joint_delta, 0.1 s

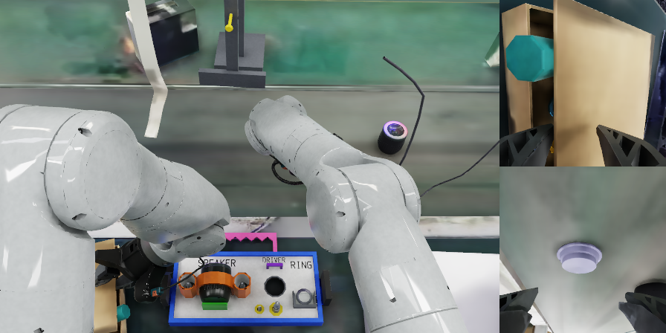R joints 8 -103 -81 -41 46 30 73, 554 -229 59, 6 -71 -70, 100 8 0, 68. L joints 138 95 -108 -111 -27 -13 -64, 297 259 73, -14 69 -71, -14 69 71, 31. Camera 0 11 855, 58 -1 -81, 0 -100 1

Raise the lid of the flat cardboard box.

R500500500500500500500501 L500500500500500500500499
